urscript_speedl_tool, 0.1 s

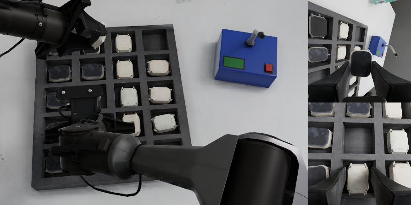R -92 682 260, -5 86 50, 100 0 10, 42. L -91 568 398, 72 64 25, 61 -77 20, 38. Camera 724, 4 91 41, 100 -5 0

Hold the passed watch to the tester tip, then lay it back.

speedl(in_tool([0.037, 0.000, -0.071, 0.00, 0.00, 0.00]), a=5) # right
rq_move(150) # right
speedl(in_tool([0.000, 0.000, 0.000, 0.00, 0.00, 0.00]), a=5) # left
rq_move(185) # left
